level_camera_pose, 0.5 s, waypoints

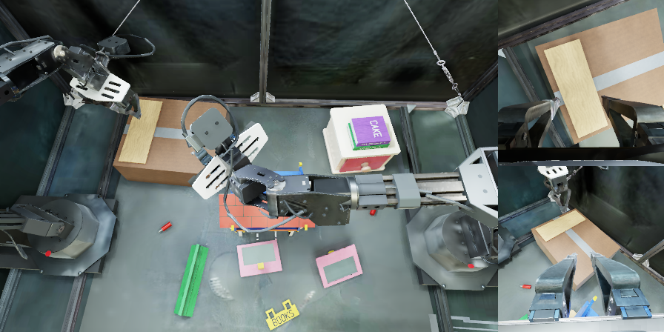R -92 507 289, -59 44 68, 71 -12 69, 16. L -303 609 430, 24 96 12, 89 -17 -43, 55. Camera 792, -1 91 42, 100 1 0
R477627322441544568571488569016 L424652358524596512589483457055

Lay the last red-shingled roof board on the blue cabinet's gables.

R477626322441544568571488569016 L421662357519598498598481490056
